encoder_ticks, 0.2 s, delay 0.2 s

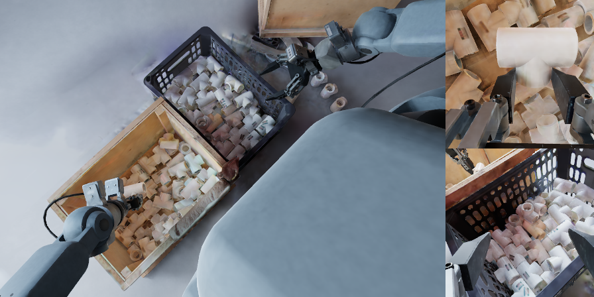R joints -134 11 52 100 55 16 -39, 291 -302 286, 40 73 -56, 80 -57 -17, 79. L joints -8 -39 95 -100 -100 22 -17, 349 162 121, 13 -29 -95, -50 -84 19, 32. Camera 108 38 1188, 15 -15 -98, -70 -71 0
526,2172,2640,3191,2677,2234,1604,79,1959,1606,3125,910,915,2294,1860,32

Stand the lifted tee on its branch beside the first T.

550,2097,2621,3256,2660,2233,1672,80,1917,1647,3157,862,1108,2239,1999,0
